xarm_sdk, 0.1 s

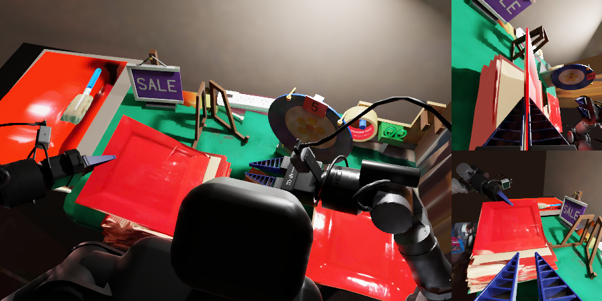R 311 -2 203, 14 98 -17, 99 -14 0, 25. L 287 329 165, 75 -56 -35, 0 -53 85, 6. Camera -76 -40 843, 55 13 -83, 24 -97 0
right.set_servo_cartesian([311.4, -1.7, 202.6, 179.6, -80.0, 82.5])
right.set_gripper_position(208)
left.set_servo_cartesian([286.9, 329.1, 164.8, 112.3, -23.2, 44.0])
left.set_gripper_position(53)

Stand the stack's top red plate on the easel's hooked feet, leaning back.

right.set_servo_cartesian([311.4, -1.7, 202.5, 179.6, -80.0, 82.5])
right.set_gripper_position(201)
left.set_servo_cartesian([287.9, 326.7, 175.6, 112.0, -24.3, 44.3])
left.set_gripper_position(0)
